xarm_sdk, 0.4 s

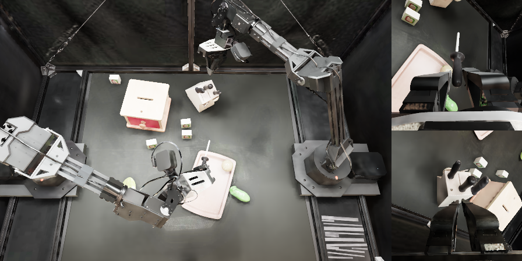R 298 -73 184, -42 16 -89, -56 73 39, 3. L -47 -37 193, 65 -45 -61, 11 -74 67, 13. Camera -249 1 955, 39 -2 -92, -1 -100 2
right.set_servo_cartesian([297.6, -72.9, 183.9, 156.4, -12.7, -137.3])
right.set_gripper_position(46)
left.set_servo_cartesian([-47.3, -36.9, 192.9, 132.5, -25.4, 33.7])
left.set_gripper_position(211)

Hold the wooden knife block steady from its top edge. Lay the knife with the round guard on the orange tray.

right.set_servo_cartesian([297.4, -73.2, 197.5, 155.9, -11.0, -137.2])
left.set_servo_cartesian([-97.0, -16.6, 89.2, 161.7, -49.1, -12.1])
left.set_gripper_position(0)
